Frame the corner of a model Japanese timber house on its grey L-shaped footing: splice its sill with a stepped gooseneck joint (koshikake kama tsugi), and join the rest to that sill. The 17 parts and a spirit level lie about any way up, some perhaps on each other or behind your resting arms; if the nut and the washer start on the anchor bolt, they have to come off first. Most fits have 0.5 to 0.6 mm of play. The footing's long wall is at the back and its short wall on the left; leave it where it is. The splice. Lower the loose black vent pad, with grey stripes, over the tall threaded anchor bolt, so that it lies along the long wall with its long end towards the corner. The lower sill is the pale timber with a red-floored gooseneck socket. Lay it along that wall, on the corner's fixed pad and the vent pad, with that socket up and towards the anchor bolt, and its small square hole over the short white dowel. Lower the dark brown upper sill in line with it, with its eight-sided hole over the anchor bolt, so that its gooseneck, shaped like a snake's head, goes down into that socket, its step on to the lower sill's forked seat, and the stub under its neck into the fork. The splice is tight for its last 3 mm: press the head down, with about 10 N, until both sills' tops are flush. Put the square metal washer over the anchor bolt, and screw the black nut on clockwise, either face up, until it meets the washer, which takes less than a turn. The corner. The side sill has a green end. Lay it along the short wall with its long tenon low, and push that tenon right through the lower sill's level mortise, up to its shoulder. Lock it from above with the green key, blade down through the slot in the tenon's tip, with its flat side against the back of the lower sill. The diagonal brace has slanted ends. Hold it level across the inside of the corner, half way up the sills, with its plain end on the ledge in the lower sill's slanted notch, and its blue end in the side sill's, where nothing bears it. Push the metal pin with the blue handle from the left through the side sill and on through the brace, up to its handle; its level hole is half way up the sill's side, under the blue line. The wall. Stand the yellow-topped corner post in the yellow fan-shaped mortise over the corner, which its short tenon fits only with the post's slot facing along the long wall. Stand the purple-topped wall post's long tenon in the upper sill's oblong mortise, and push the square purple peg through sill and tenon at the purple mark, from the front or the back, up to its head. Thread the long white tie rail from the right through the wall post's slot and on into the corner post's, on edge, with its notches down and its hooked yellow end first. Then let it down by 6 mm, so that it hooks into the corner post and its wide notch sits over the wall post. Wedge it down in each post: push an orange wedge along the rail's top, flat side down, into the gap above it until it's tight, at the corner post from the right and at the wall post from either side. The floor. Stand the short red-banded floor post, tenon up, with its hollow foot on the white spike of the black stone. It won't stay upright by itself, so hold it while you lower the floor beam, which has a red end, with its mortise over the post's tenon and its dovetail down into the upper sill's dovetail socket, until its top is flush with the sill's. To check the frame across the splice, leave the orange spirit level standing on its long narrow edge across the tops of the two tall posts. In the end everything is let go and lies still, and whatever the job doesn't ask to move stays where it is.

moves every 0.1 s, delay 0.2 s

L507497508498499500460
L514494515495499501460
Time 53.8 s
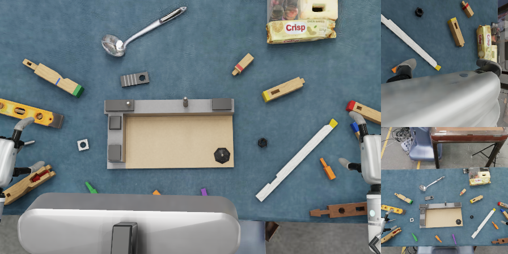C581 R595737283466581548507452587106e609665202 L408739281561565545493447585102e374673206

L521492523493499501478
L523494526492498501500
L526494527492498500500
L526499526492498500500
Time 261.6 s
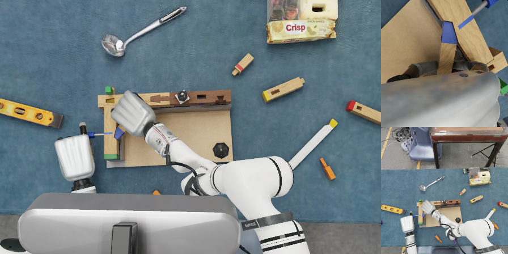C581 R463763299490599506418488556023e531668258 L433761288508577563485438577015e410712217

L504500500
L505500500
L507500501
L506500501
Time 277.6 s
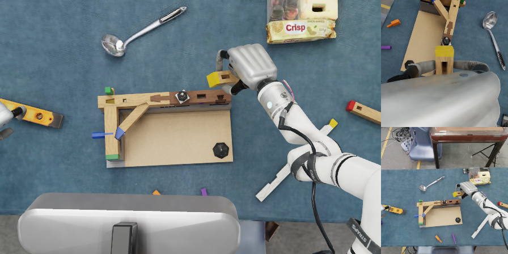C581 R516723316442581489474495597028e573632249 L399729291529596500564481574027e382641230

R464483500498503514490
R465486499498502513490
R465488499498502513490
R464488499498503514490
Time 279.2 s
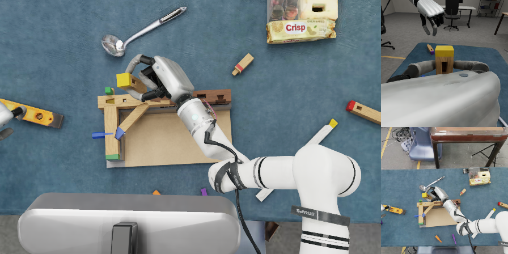C581 R464721312402520491491499600028e555662260 L399729291529596500564481574027e382641230

R482513504500503508490
R481517500499502508490
R485512501499502507490
R489508503500502505490
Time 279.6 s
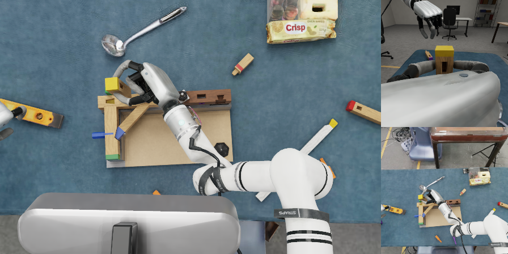C581 R457726311401512493493500600028e550673259 L399729291529596500564481574027e382641230

R491506502500501504490
R492504502500501503490
R494503502500501503490
R495502502500501503490
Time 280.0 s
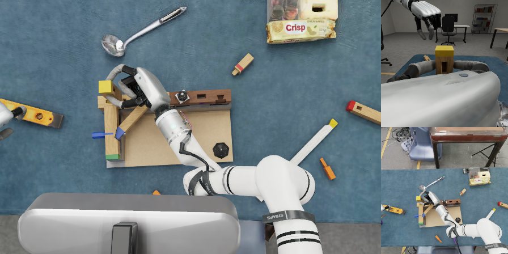C581 R453731311400505494494501600028e545681256 L399729291529596500564481574027e382641230

R495502502
R495502502500501502490
R496501502
R497500502501501502490
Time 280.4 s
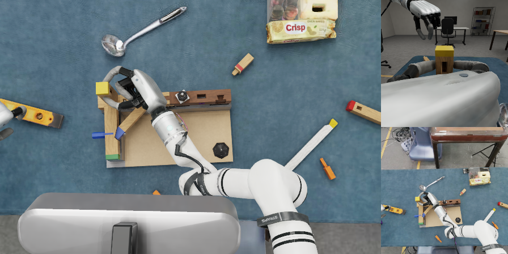C581 R450733311400502495495501600028e542684254 L399729291529596500564481574027e382641230

R498498503
R499498503
R500496504
R500496503
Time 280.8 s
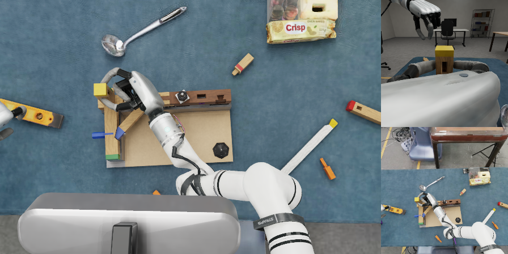C581 R449734310400501495495501600028e541686253 L399729291529596500564481574027e382641230

R501497503
R501497503
R501497502
R501498502
R501498502
R501499502
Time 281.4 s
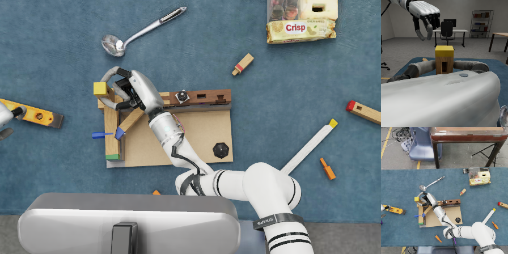C581 R449733311400500496496501600028e540686253 L399729291529596500564481574027e382641230

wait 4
R499501499
R498502497500499500490
R498503497
R499505497
R499507497
R499508497
R499509498
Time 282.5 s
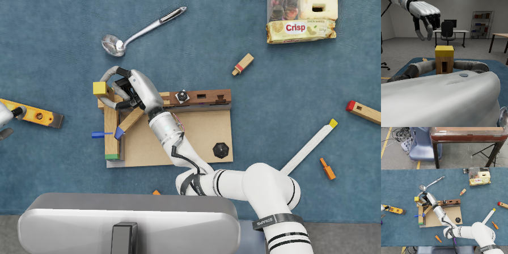C581 R449734311400500495495500600028e540687253 L399729291529596500564481574027e382641230

R500509498
R500509498
R500509498e493501498
R500509498e493500499
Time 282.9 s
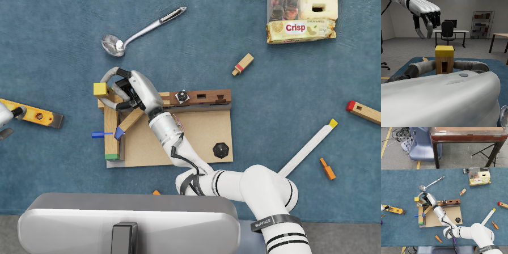C581 R449735311400500495495500600028e539688252 L399729291529596500564481574027e382641230

R500500500500500500490
R500500500
hold
hold
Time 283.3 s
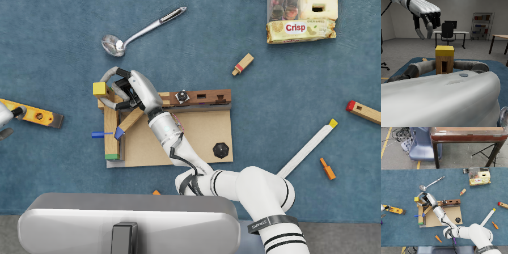C581 R448735311400499495495500600028e538688252 L399729291529596500564481574027e382641230

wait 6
R500499499
R501498499501500500490
R501497499
R501496498501501501490
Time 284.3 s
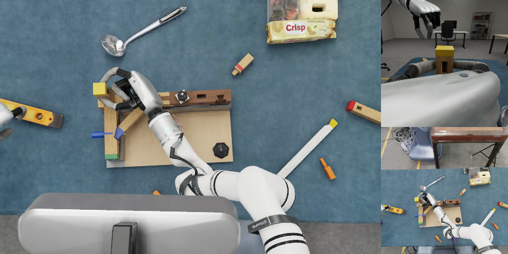C581 R449735311400499495495500600028e538688252 L399729291529596500564481574027e382641230

R500498499
R500500500
R500503500
R499505498
